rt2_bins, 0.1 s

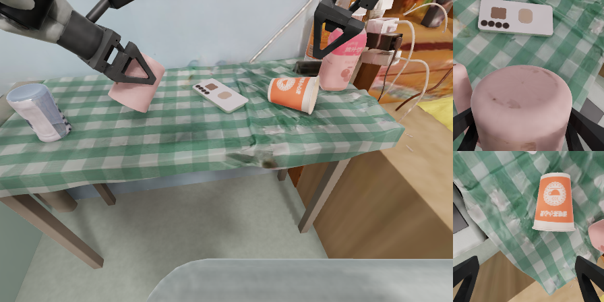R 470 -109 204, 24 14 -96, 89 -43 16, 89. L 474 228 137, 37 -55 -75, -75 -66 12, 72. Base. Camera 64 60 345, 69 1 -72, 0 -100 0

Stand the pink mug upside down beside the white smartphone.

0 128 128 128 128 128 128 2 129 119 128 118 119 125 66 128 128 128
